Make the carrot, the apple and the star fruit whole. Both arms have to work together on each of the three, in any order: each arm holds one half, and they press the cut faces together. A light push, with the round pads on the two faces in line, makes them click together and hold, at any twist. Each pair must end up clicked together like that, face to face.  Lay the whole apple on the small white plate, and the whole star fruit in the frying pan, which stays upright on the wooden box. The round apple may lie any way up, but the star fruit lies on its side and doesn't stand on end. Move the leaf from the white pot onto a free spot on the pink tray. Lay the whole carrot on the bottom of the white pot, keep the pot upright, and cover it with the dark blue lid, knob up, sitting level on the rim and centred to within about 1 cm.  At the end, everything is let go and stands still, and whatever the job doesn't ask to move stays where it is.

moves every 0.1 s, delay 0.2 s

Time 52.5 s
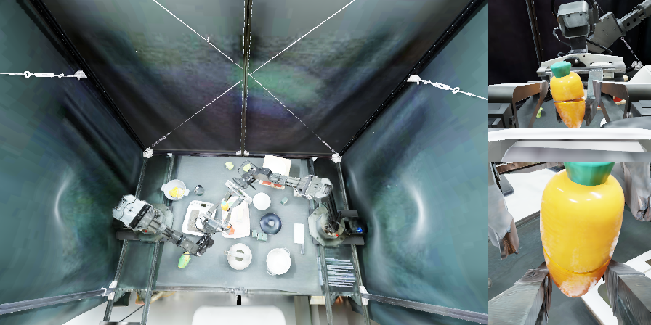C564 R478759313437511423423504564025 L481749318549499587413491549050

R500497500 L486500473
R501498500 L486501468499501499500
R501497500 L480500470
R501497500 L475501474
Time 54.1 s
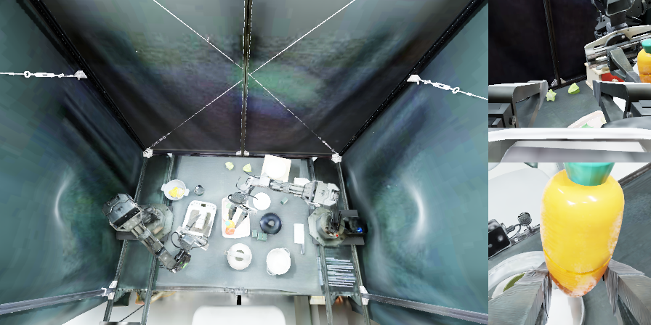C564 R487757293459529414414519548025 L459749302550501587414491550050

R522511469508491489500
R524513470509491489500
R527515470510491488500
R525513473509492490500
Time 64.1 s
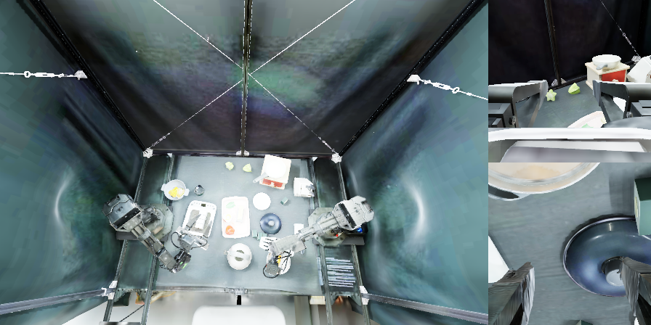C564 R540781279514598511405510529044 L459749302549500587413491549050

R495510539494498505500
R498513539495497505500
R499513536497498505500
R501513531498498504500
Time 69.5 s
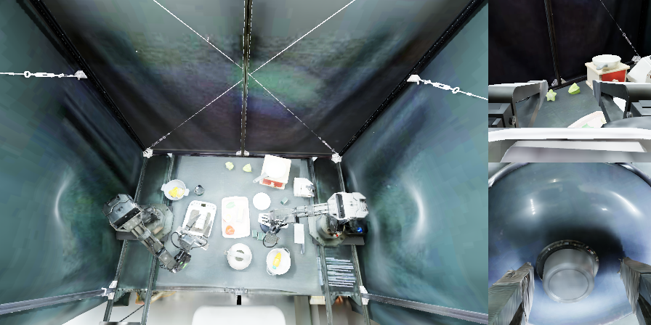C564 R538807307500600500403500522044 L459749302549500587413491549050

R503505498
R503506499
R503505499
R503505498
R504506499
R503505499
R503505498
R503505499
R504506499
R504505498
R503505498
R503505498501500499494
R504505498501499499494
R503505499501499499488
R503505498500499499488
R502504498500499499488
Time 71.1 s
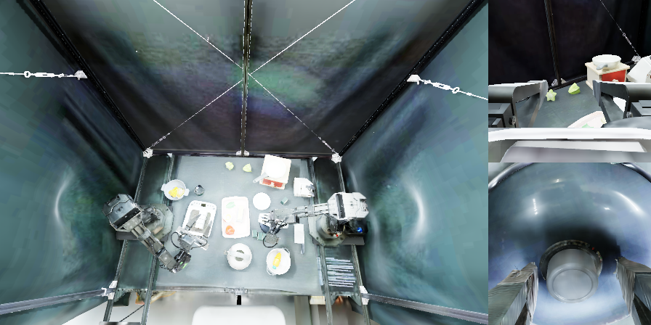C564 R538807307500600500403500523040 L459749302549500587413491549050

R503505499500499499488
R503505499501499499488
R504505499501499499488
R503505499501499499494
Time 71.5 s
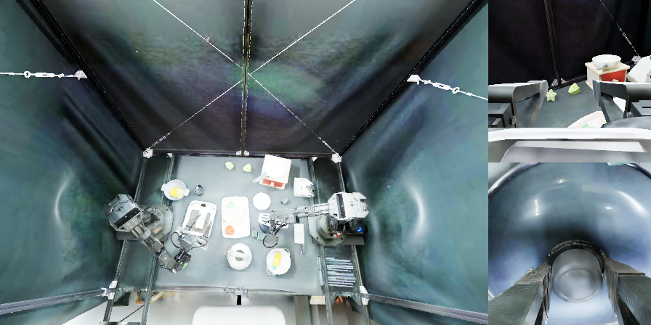C564 R538807306499600500403500523025 L459749302549500587413491549050

R503505499501499499494
R503505500501499499494
R503505499501499499504
R504505499
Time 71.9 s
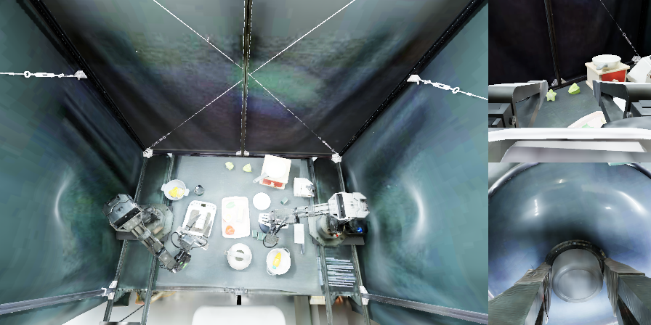C564 R538807306499600500403499523025 L459749302549500587413491549050

R504505499
R503505499
R503504499
R503505499
R503504499
R504505499
R504505499
R503505499
R503504499
R504505499
R503486499
R502467498
R499454483500491500500
R496452469500484501500
R497462460500480501500
R498472460500481501500
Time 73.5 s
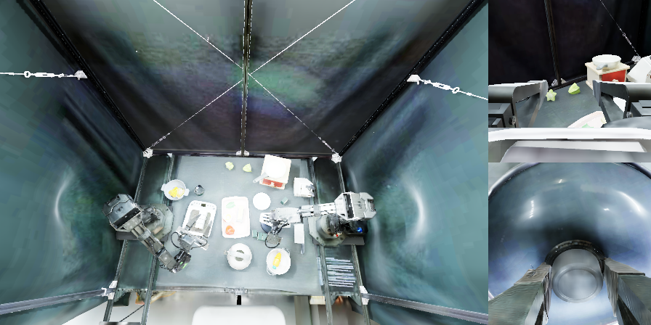C564 R539796304500600500402501518025 L459749302549500587413491549050

R499481469501485500500
R500482468500484501500
R501483465500482501500
R501485469500485501500
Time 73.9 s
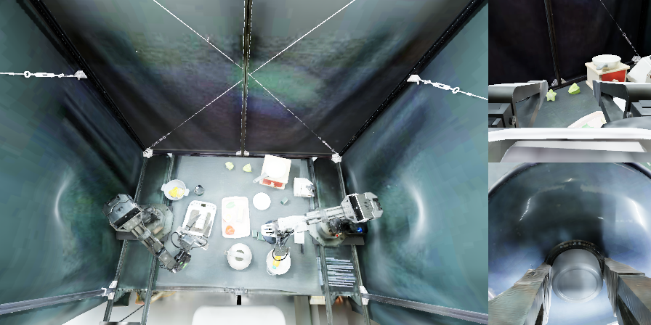C564 R539787292500600499400500500025 L459749302549500587413491549050

R503486468500485501500
R503486468500486502500
R504487468500486502500
R502491477500489501500
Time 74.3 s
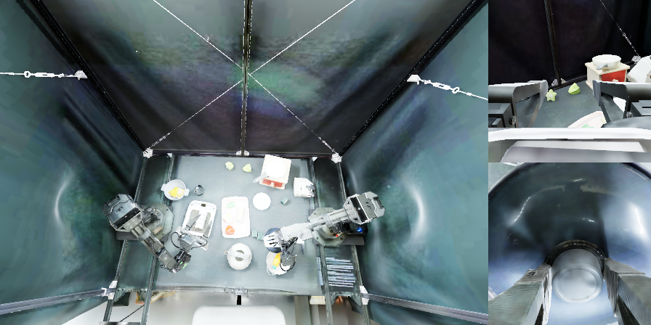C564 R541782281500600499402500480025 L459749302549500587413491549050

R502496482500493501500
R501499483500495501500
R500501482500496501500
R499501484500497501500
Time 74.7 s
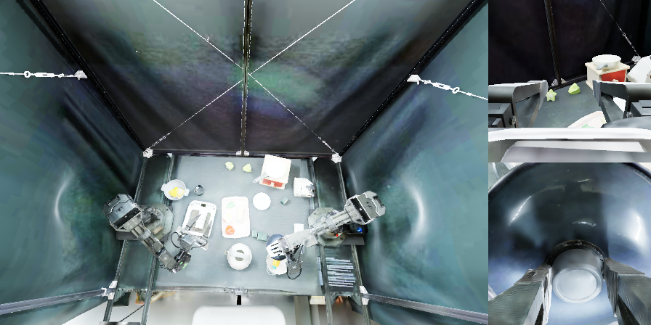C564 R543780274500600499405500469025 L459749302549500587413491549050

R498502487
R499503489501498501500
R498502488
R499502488
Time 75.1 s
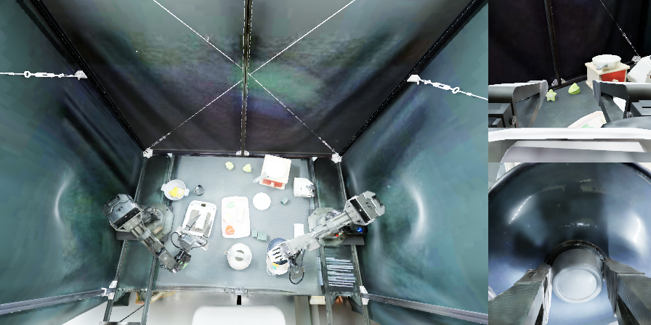C564 R544780269500600499406499466025 L459749302549500587413491549050

R498502490500498500500
R497501493
R497501495
R498501496
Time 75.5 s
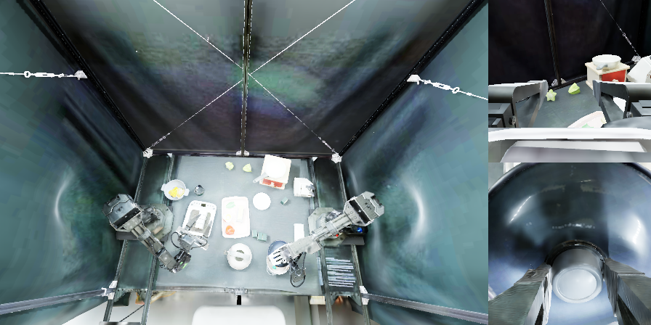C564 R545780267500600499407499464025 L459749302549500587413491549050

R497500496
R497501496
R497501496
R497500496
R497500496
R497501496
R497500496
R497501496
R497500496
R497501496
R496503485
R496506476501498501500
R497505478
R496510484
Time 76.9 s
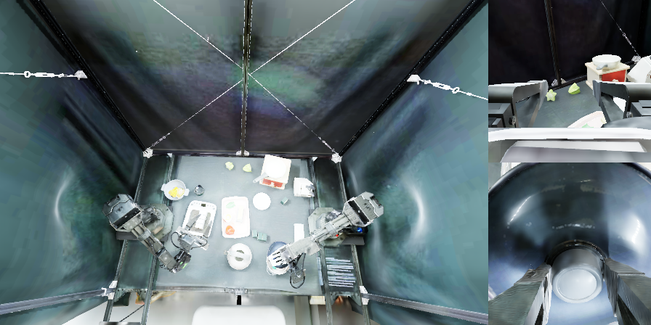C564 R544781265500600499407500464025 L459749302549500587413491549050

R496514489
R496515491
R499515494
R500515498
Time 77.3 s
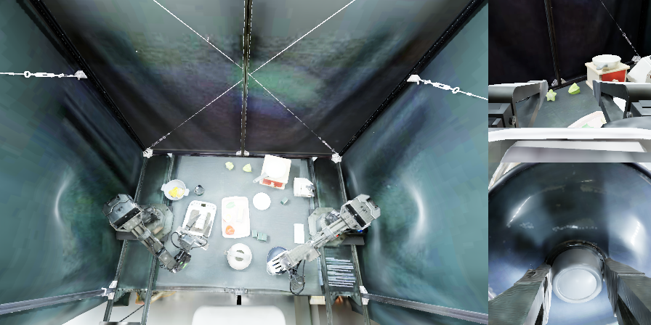C564 R543784260499600499407499463025 L459749302549500587413491549050

R501514499
R502512499
R502512500
R502514500
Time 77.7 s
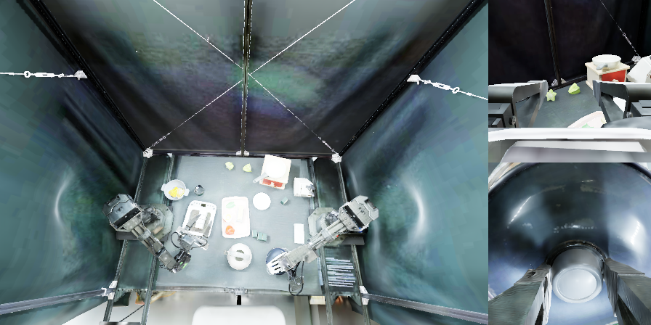C564 R543787259499600498407498463025 L459749302549500587413491549050

R502513500
R501509500
R502507500
R502505500
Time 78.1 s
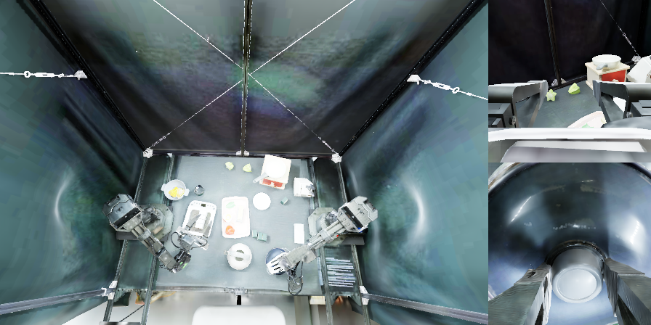C564 R543790259499600498407498463025 L459749302549500587413491549050

R501505500
R502505499
R501504499
R501504499
R501504499
R502505500
R502504500
R501504499
R501504499
R501504499
R503505501
R505505502500500501500
R504505501500500501514
R502503500501500501513
R502502500501500500509
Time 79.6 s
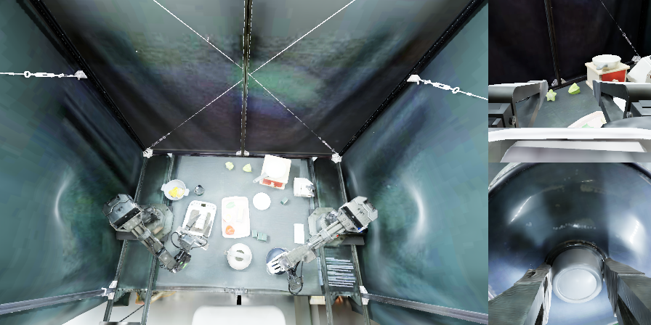C564 R543791259499600499407498463025 L459749302549500587413491549050

R502502500
R501502499
R502502499
R501483499
R501466499
R484459507500496500509
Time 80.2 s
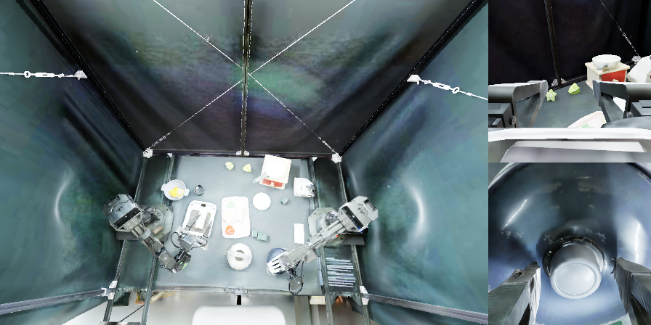C564 R544791259498600498407497464037 L459749302549500587413491549050

R469463516499494500509
R462480525500494500514
R462493527500495500510
R464501525500495500505
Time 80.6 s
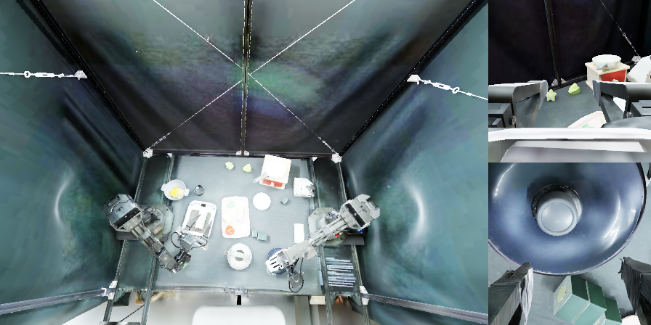C564 R540780261499600498409499459045 L459749302549500587413491549050

R466504526499495500509
R467507528499495500509
R468508530499495500506
R469508530499495500500
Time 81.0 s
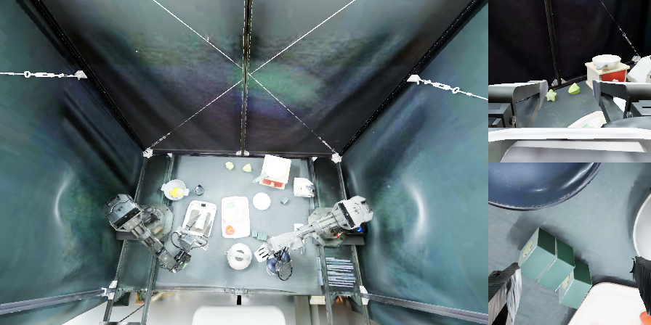C564 R527779272500600497413499452060 L459749302549500587413491549050

R470508530499495501500
R470508530499495501500
R471508532499495501500
R470507532499495501500
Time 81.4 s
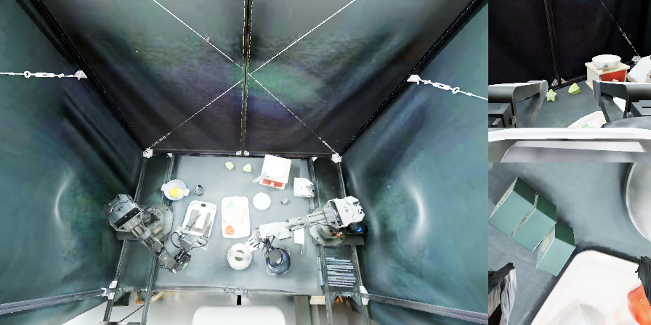C564 R518782283501600495416498445063 L459749302549500587413491549050

R471507532499495501500
R471506532499494501500
R470505532499493502500
R470504532499493502500
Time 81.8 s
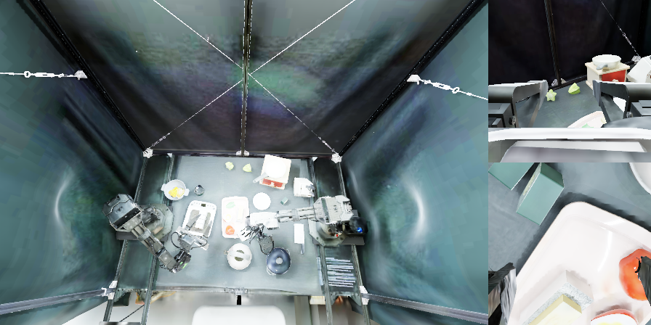C564 R508785294501600493420497439063 L459749302549500587413491549050

R468502529499492502500
R466501528499491502500
R466500525498491502500
R465500525498490502500
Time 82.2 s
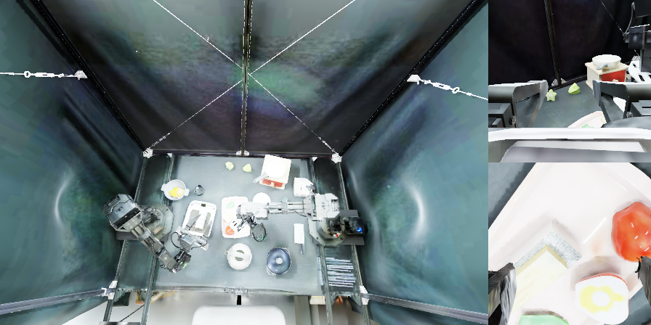C564 R498786304500600491427494432063 L459749302549500587413491549050

R465500522498489503500
R469500519499490503500
R474499514499492503500
R482504508499495502500
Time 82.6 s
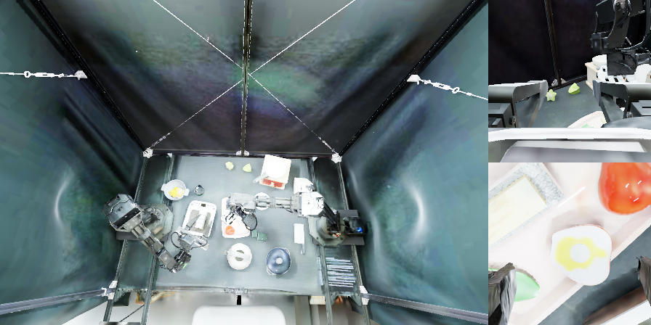C564 R486788312500599488437490423063 L459749302549500587413491549050

R489507506500498502500
R493508504501498502500
R493507502
R494506502
